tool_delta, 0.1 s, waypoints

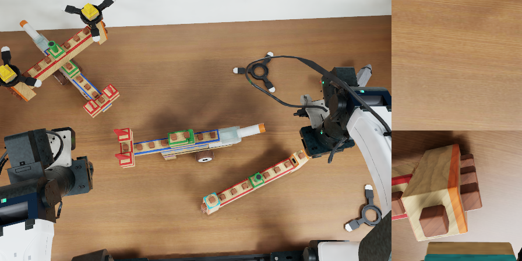R 280 745 241, -1 100 -2, 98 1 22, 31. L -263 685 174, -7 91 41, 99 0 16, 55. Camera 893, -1 93 36, 100 1 0

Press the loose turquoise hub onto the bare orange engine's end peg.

R492485510499498474469 L500500500500500501501
